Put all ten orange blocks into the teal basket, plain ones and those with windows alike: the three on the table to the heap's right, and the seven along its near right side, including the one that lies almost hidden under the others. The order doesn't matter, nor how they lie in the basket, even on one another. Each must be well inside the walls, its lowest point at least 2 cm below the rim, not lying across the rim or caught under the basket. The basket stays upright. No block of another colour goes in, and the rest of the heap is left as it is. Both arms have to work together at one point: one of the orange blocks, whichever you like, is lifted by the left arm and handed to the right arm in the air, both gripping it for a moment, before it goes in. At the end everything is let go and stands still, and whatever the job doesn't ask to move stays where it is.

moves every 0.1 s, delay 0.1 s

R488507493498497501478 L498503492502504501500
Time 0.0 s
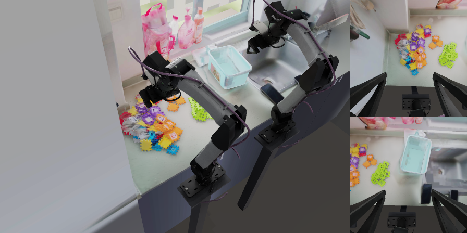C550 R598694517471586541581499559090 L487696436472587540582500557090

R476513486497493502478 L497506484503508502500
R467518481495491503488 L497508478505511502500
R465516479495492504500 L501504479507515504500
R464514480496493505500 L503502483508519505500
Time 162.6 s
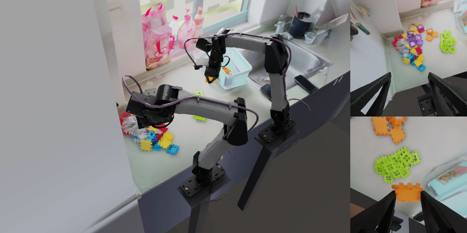C550 R552734511493600506526496596047 L484703419481579558595500530072

R520499519498517501490
R521499519498517501490
R522497522498518501490
R517497517499515501490
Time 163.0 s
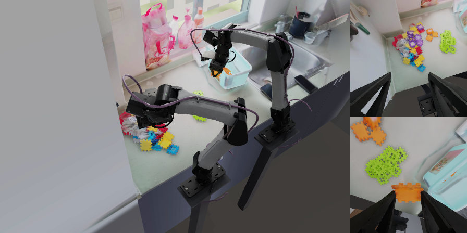C550 R559733519493600507545497589047 L484703419481579558595500530072

R520495524499517502490
R521495526499518502490
R516496521499515502490
R520499525499517501490
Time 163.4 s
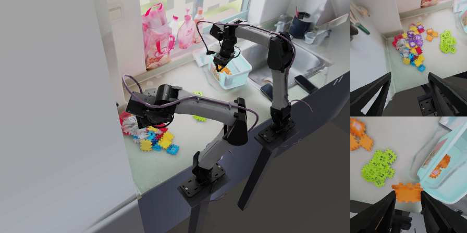C550 R565730527492599509560497580047 L484703419481579558595500530072

R521503525498518501490
R518504522497515501490
R521508527497517500490
R522511529496517500490
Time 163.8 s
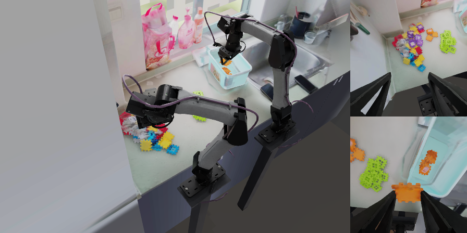C550 R572727535491599513573498568047 L484703419481579558595500530072

R519512525496515500490
R522516527497516500490
R522520528497516501490
R520521528497516501490
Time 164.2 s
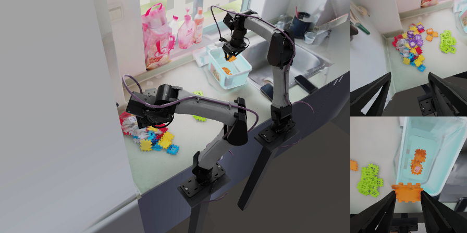C550 R579728543493599513583499555047 L484703419481579558595500530072

R516533526497513501490
R511543521498510501490
R507550517499507501490
R503558512498505501490
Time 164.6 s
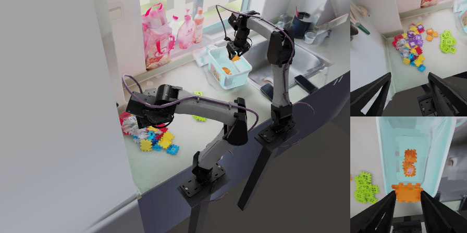C550 R585734550494599513590500543047 L484703419481579558595500530072

R500560511499503501490
R498557509
R497545509
R497539508
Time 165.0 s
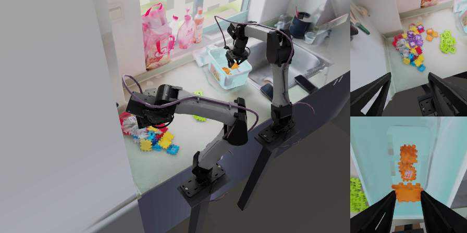C550 R586748551495599511591500541047 L484703419481579558595500530072

R497535508
R499536504
R500536502
R500533501
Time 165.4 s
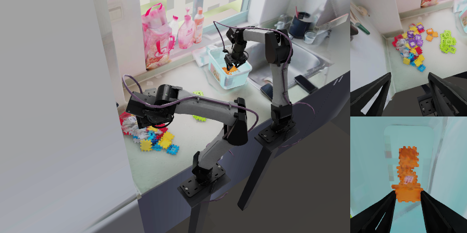C550 R586754552494599513591500541047 L484703419481579558595500530072

R500529501
R500527500
R501527499
R502528498497501500490
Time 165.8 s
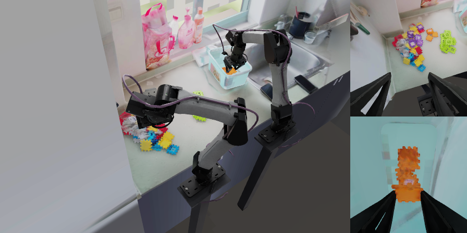C550 R585758553494599514591500541047 L484703419481579558595500530072

R502528498497501500490
R502525497497501500490
R502522497497501500490
R502519497497501500490
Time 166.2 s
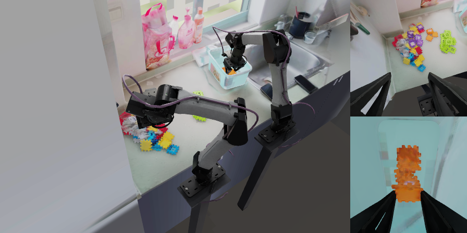C550 R585761553494599514591500541047 L484703419481579558595500530072

R502518497497501500490
R502519496496501500490
R502519496496501500490
R502517496496500500490
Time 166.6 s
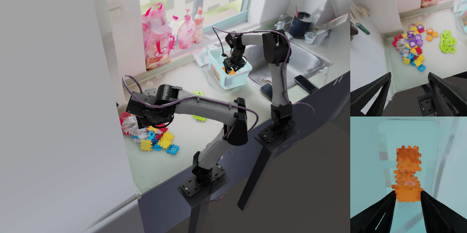C550 R585762553494599514591500540047 L484703419481579558595500530072

R502510497
R500502500
R499499501
R499498501
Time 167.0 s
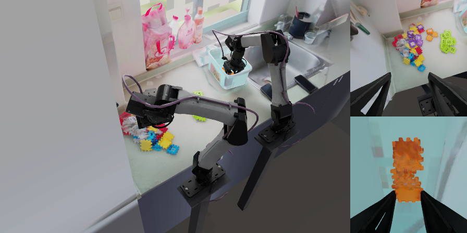C550 R586766552494599511592501540047 L484703419481579558595500530072

hold
hold
R500499500500500499521
R500499501500500499521
R500499501500500500519
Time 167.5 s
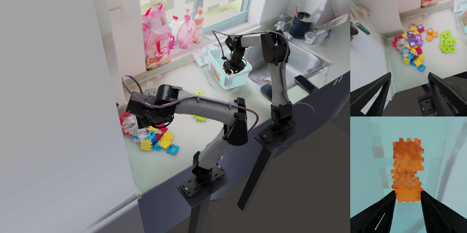C550 R586766552494599511592501540057 L484703419481579558595500530072

R499498501
R499498502
R499499502
R499476502
R500454501
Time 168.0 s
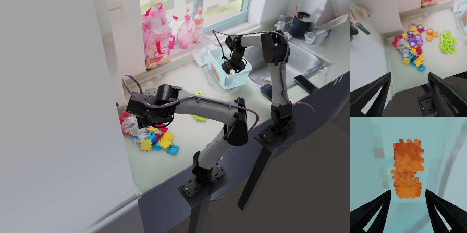C550 R586765553494599511592501540067 L484703419481579558595500530072

R499436499
R500426494500499499500
R490427484499494499500
R480433475499490500500
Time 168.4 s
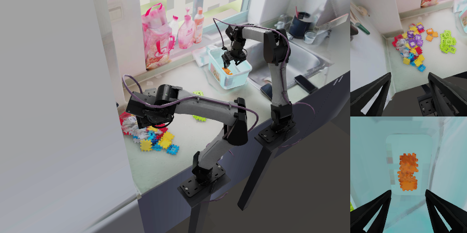C550 R584749556493599514592501540067 L484703419481579558595500530072

R470454467497484500500
R463471463497479500500
R473483470497482501500
R472488474498481502500
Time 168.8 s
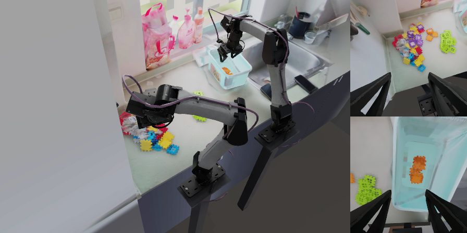C550 R574737550490599512585502553067 L484703419481579558595500530072

R469488477500480504500
R475488483501484504500
R469490481501481505500
R466491481501479505500
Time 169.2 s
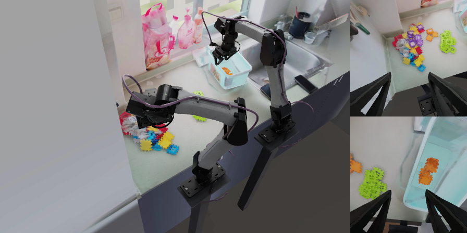C550 R567736545487599508575504566067 L484703419481579558595500530072

R460493480502476506500
R456497477501474507500
R456504477500473506500
R457508479500473506500
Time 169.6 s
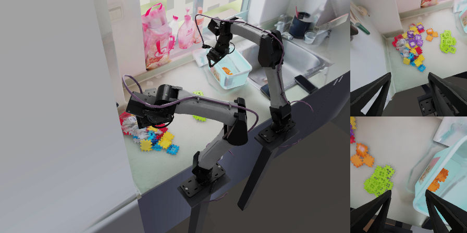C550 R556735538481598506559506581067 L484703419481579558595500530072

R457511481501473507500
R457512480501473508500
R456513480501473509500
R456515480501473509500
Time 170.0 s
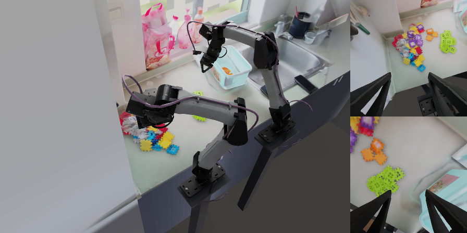C550 R545738533476597500536509593067 L484703419481579558595500530072

R455517480502473509500
R454517480502473510500
R454516480502473510500
R453515480502474511500
